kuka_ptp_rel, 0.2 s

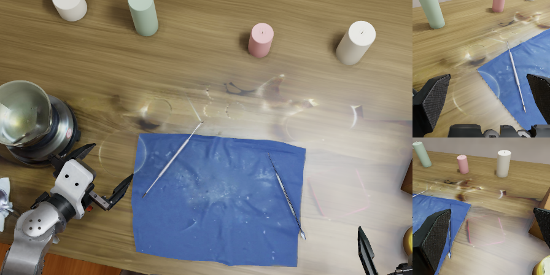R joints 6 -25 -58 -32 18 52 70, 229 -275 181, 88 38 -29, 38 -92 -6, 82. L joints 18 36 18 -38 -29 36 -27, 251 182 102, 81 -39 -43, -44 -90 -1, 82. Camera 117 -16 973, 24 5 -97, 21 -98 0

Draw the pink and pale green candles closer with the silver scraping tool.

L: PTP_REL {A1 0.60, A2 2.97, A3 -9.50, A4 -0.51, A5 -1.73, A6 -1.46, A7 10.49}
